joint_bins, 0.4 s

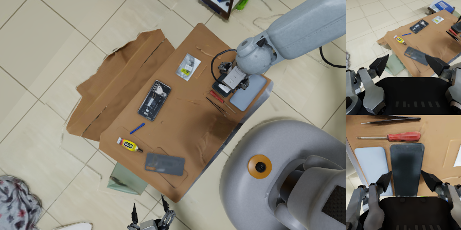R joints 44 49 -112 102 56 -39 -25, 396 -222 24, -1 2 -100, 99 -13 -1, 77. L joints 111 -18 -62 -117 -56 25 22, 417 306 162, 57 -45 -68, -61 -79 0, 92. Camera 476 66 966, 3 -5 -100, -83 -55 0

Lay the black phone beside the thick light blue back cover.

131 141 112 124 144 141 140 176 128 128 128 128 128 128 128 255
